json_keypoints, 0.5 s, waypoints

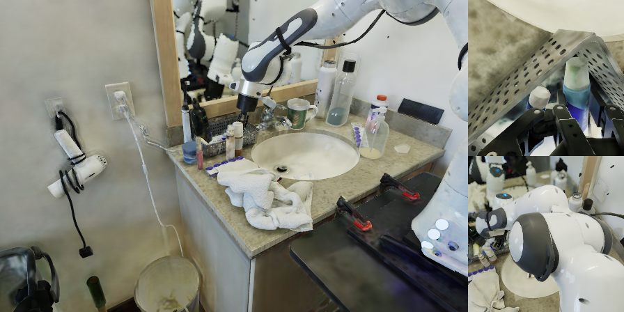R 655 123 22, -8 31 -95, -74 62 26, 30. Camera -100 629 505, 72 -46 -52, -54 -84 1
{"arm": {"points": [664.7, 85.7, 135.3, 673.8, 107.9, 15.1, 637.1, 138.5, 28.2]}}

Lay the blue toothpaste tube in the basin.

{"arm": {"points": [667.1, 87.2, 133.5, 668.5, 116.6, 16.7, 653.8, 129.5, 21.5]}}
